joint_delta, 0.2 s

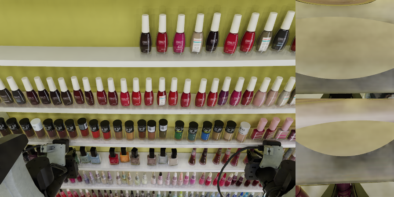R joints -19 141 47 80 -18 -4, 486 -355 -75, 97 1 -24, 0 -100 -2, 15. L joints 4 140 42 83 5 1, 482 269 -78, 97 -2 -26, -2 -100 1, 16. Camera 66 -16 503, 77 3 -63, 2 -100 -1

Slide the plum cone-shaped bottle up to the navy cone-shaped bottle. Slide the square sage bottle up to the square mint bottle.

R465498518490453492493 L554500514486573530485
